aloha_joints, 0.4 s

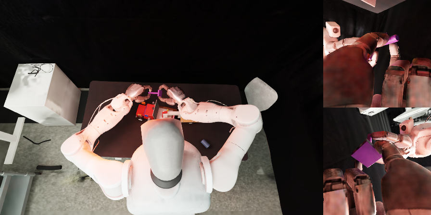R joints 104 -38 -34 105 -73 -49 -18, 491 3 261, 34 73 -59, -92 12 -37, 38, tips -55 -70 198, -53 -119 200, -28 -77 96, -8 -81 90, 9 -89 81. L joints 69 -56 14 98 -93 -10 3, 512 67 238, 22 -69 -69, 92 -8 37, 7, tips -46 85 190, -47 101 191, -29 79 95, -10 81 92, 9 88 82. Camera -14 21 1248, 38 -2 -92, -5 -100 0
[1.196, -0.984, 0.242, 1.703, -1.618, -0.180, 0.052, 0.07, -0.046, 0.085, 0.190, -0.047, 0.101, 0.191, -0.029, 0.079, 0.095, -0.010, 0.081, 0.092, 0.009, 0.088, 0.082, 1.807, -0.669, -0.601, 1.838, -1.272, -0.858, -0.310, 0.40, -0.055, -0.070, 0.198, -0.053, -0.119, 0.200, -0.028, -0.077, 0.096, -0.008, -0.081, 0.090, 0.009, -0.089, 0.081]

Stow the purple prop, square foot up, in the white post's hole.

[1.196, -0.984, 0.242, 1.704, -1.621, -0.182, 0.051, 0.26, -0.050, 0.078, 0.194, -0.050, 0.107, 0.194, -0.029, 0.079, 0.095, -0.010, 0.081, 0.092, 0.009, 0.088, 0.082, 1.806, -0.670, -0.601, 1.836, -1.272, -0.859, -0.309, 0.28, -0.055, -0.070, 0.198, -0.053, -0.119, 0.200, -0.028, -0.077, 0.096, -0.008, -0.081, 0.089, 0.009, -0.089, 0.081]
